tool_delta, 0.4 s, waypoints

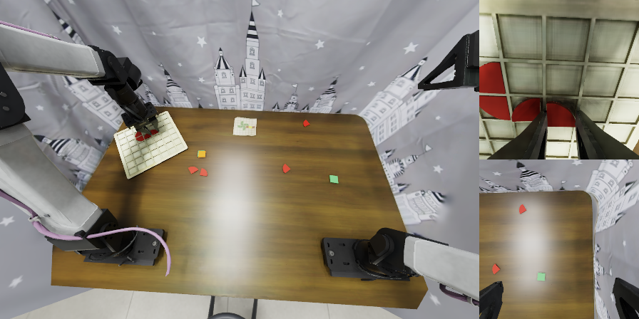R 367 180 231, 2 89 46, 100 1 -6, 90. L -336 458 356, 0 100 -1, 81 1 59, 23. Camera 480, -2 89 45, 100 2 0

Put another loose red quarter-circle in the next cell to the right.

R500500500 L500500499500500500515
